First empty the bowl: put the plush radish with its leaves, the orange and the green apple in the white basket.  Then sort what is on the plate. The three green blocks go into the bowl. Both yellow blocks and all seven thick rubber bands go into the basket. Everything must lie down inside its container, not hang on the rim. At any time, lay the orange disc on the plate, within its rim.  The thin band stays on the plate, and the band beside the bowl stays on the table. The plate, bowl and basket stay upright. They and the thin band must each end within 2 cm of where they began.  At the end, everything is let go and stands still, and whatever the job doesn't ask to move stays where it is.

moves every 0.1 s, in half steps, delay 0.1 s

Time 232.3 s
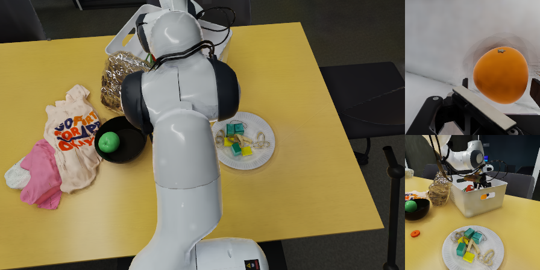C562 R482696451509597521401507513077e487597321

R470354392495520503500
R461354357493528505500
R454370326492538507500
R452384309491544508500
R454398300490552510500
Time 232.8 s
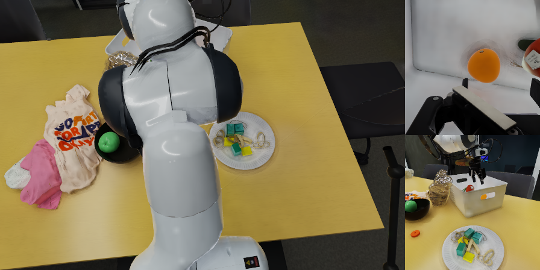C562 R474670436510598519404504529077e485581308

R455406296491558511500
R454416298490566513506
R452422296492572514506
R441436298492576514505
R432450299492578517500
